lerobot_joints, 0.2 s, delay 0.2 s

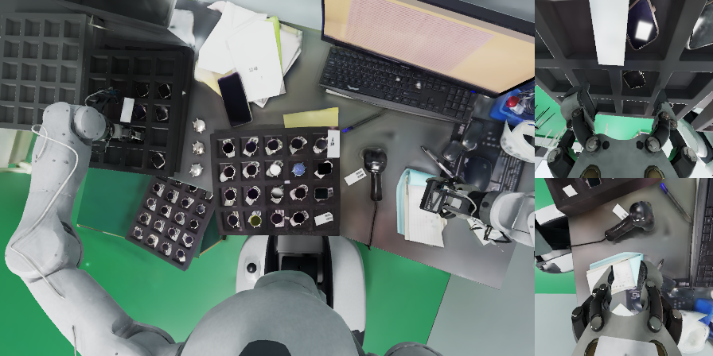R joints 0 10 -11 -110 -35 -56 22, 304 -356 146, 18 55 -82, 95 -31 0, 42. L joints -2 -40 22 -47 -8 -10 -65, 482 518 82, 1 8 -100, -11 -99 -9, 99. Camera 346 -75 991, -1 15 -99, -1 -99 -15
{"right_j1.pos": 0.4, "right_j2.pos": 10.2, "right_j3.pos": -10.8, "right_j4.pos": -110.0, "right_j5.pos": -35.3, "right_j6.pos": -55.5, "right_j7.pos": 22.2, "right_grip.pos": 35, "left_j1.pos": -1.5, "left_j2.pos": -40.4, "left_j3.pos": 22.0, "left_j4.pos": -47.0, "left_j5.pos": -8.4, "left_j6.pos": -10.3, "left_j7.pos": -65.3, "left_grip.pos": 82}

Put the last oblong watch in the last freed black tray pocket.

{"right_j1.pos": 0.4, "right_j2.pos": 10.2, "right_j3.pos": -10.8, "right_j4.pos": -110.0, "right_j5.pos": -35.3, "right_j6.pos": -55.5, "right_j7.pos": 22.2, "right_grip.pos": 35, "left_j1.pos": -1.4, "left_j2.pos": -40.2, "left_j3.pos": 21.2, "left_j4.pos": -47.5, "left_j5.pos": -10.0, "left_j6.pos": -10.6, "left_j7.pos": -65.8, "left_grip.pos": 65}
